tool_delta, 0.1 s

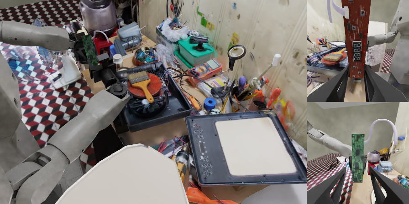R -250 611 800, -55 -16 82, 83 0 56, 61. L -285 655 851, 55 -5 -83, -84 0 -55, 39. Camera 835, 0 74 67, 100 0 0

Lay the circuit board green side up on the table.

R498499498500499501501 L502499499500500500487
